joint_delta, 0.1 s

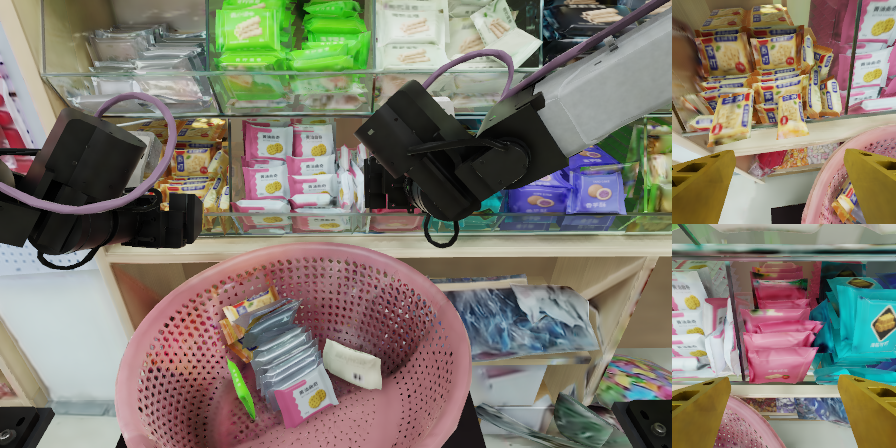R joints 66 94 54 -8 56 42, 277 -111 139, 91 0 -42, 1 -100 2, 84. L joints -55 65 23 2 -42 -28, 252 230 109, 87 -9 -48, -11 -99 -1, 87. Camera -247 -9 416, 84 0 -55, 0 -100 -1

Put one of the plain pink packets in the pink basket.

R488510499525488483501 L513524502526511511468
